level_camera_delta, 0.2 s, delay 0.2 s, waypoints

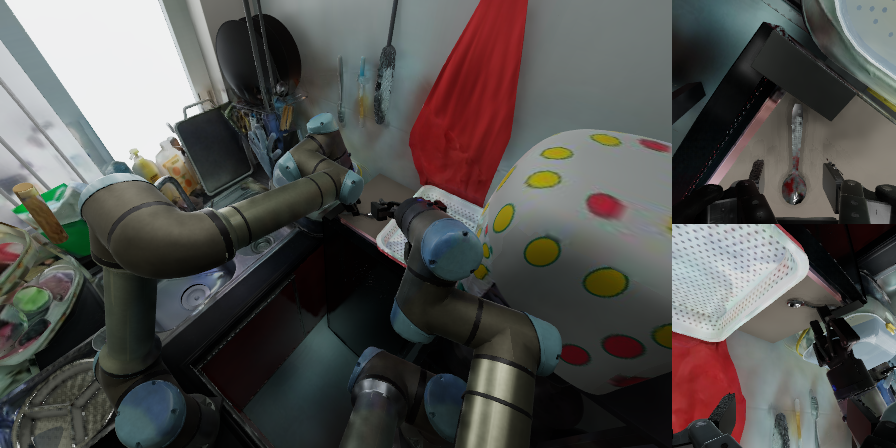R 147 486 495, -3 52 85, -100 -1 -3, 88. L 65 695 685, 34 94 -5, 13 0 99, 51. Camera 1104, 0 75 66, 100 0 0

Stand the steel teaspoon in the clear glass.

L500510502500499500499
